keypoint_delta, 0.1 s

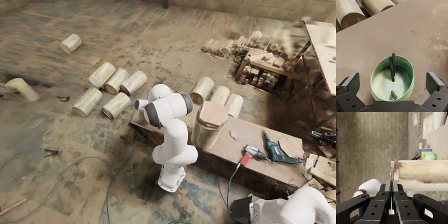R 840 788 391, -86 0 51, -1 100 -1, 1. L -22 1044 749, 62 70 35, 49 -1 -87, 85. Camera 1181, -1 82 58, 100 1 0

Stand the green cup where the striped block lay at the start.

R500499500500504499500495499 L500500500498500504502500496
